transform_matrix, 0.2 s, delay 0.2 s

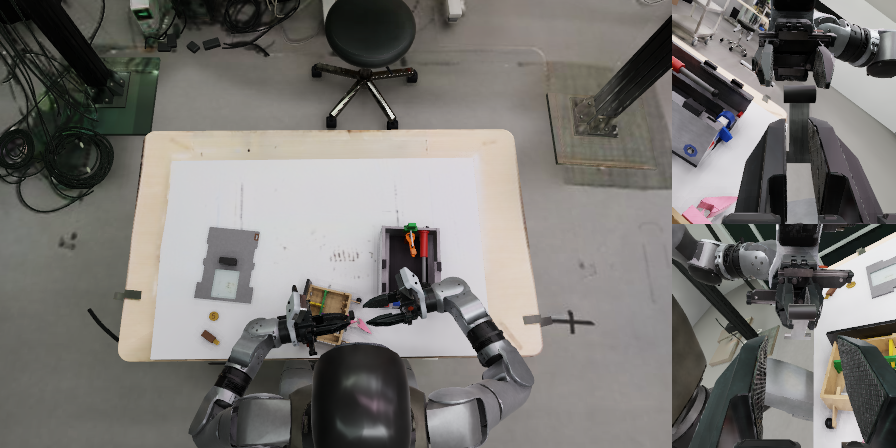R 181 -40 170, -20 98 -9, 84 12 -53, 37. L 171 12 159, 16 -99 5, -83 -11 55, 10. Camera 65 38 1115, 31 -1 -95, -1 -100 1
right matrix: 0.510 0.837 -0.197 0.181 0.180 0.120 0.976 -0.040 0.841 -0.533 -0.089 0.170; gripper: 0.037
left matrix: 0.539 -0.827 0.163 0.171 0.132 -0.108 -0.985 0.012 0.832 0.552 0.051 0.159; gripper: 0.010

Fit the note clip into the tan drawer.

right matrix: 0.509 0.841 -0.184 0.184 0.166 0.114 0.980 -0.026 0.845 -0.529 -0.081 0.172; gripper: 0.038
left matrix: 0.539 -0.826 0.164 0.171 0.133 -0.108 -0.985 0.013 0.832 0.553 0.051 0.159; gripper: 0.000
